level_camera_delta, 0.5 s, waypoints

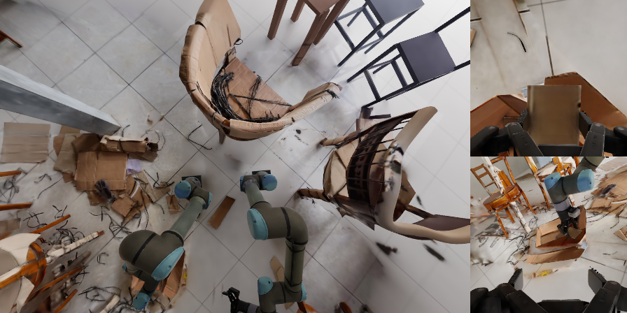R -37 801 -744, -82 54 -19, 4 38 92, 88. L -472 1102 -704, 0 100 0, 60 0 -80, 68. Camera 1323, 4 99 9, 100 -4 0

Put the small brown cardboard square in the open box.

R500500500500500500501 L348535479500525500489
